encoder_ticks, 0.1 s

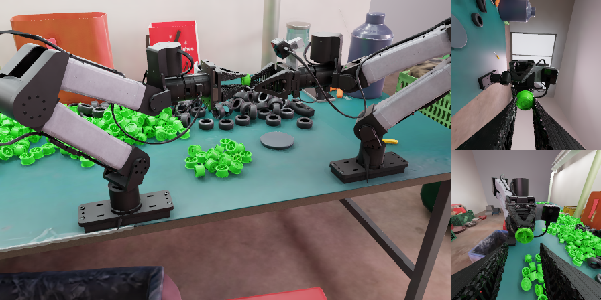R joints 49 46 16 28 -41 1, 101 -25 239, 0 100 -4, 100 0 -4, 50. L joints -56 47 17 30 29 -91, 101 12 251, 9 -100 -1, 2 -1 100, 25. Camera -727 307 547, 84 -26 -48, -30 -96 0
2608,2573,2225,2369,1577,2055,50,1411,2578,2237,2386,2375,1017,25

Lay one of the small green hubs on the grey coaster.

2651,2628,2250,2426,1628,2056,50,1411,2578,2237,2385,2375,1017,19
